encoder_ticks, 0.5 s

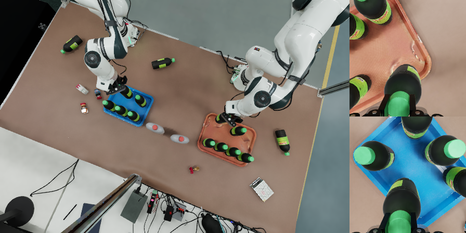R joints 13 -4 16 -127 1 122 -19, 439 -269 250, -1 -1 -100, 75 -67 0, 29. L joints -11 -31 -3 -154 -3 126 18, 370 439 255, 4 -4 -100, -49 -87 1, 28. Camera 647 178 1193, -16 -5 -99, -36 93 1
2200,1997,2230,605,2063,3431,1833,29,1923,1694,2019,301,2018,3485,2249,28

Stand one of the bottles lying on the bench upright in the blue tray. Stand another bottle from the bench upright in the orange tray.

2206,2075,2236,618,2035,3483,1943,0,1979,1782,2057,310,2060,3567,2266,0
